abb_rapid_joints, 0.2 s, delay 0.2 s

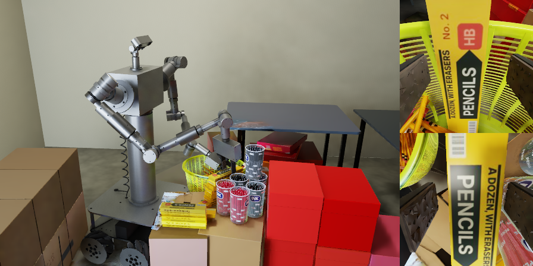R joints 144 -101 -84 -69 21 108 -34, 530 -134 647, 6 17 -98, 87 -49 -3, 58. L joints 77 113 -44 -70 64 51 -94, 495 98 518, 90 -11 -43, -9 -99 7, 66. Camera 946 -1671 1414, -33 88 -34, 94 35 0
T_ROB_R: MoveAbsJ [144.3,-100.5,-83.6,-69.4,21.4,108.3,-34.1], vmax, fine, tool0;
T_ROB_R: g_MoveTo 58.4;
T_ROB_L: MoveAbsJ [77.2,113.1,-44.0,-70.3,64.3,50.6,-94.2], vmax, fine, tool0;
T_ROB_L: g_MoveTo 65.8;

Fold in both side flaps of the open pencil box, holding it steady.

T_ROB_R: MoveAbsJ [145.9,-99.8,-84.2,-75.2,27.1,111.3,-44.6], vmax, fine, tool0;
T_ROB_R: g_MoveTo 58.8;
T_ROB_L: MoveAbsJ [74.3,111.9,-45.3,-66.7,63.2,47.0,-96.4], vmax, fine, tool0;
T_ROB_L: g_MoveTo 54.4;
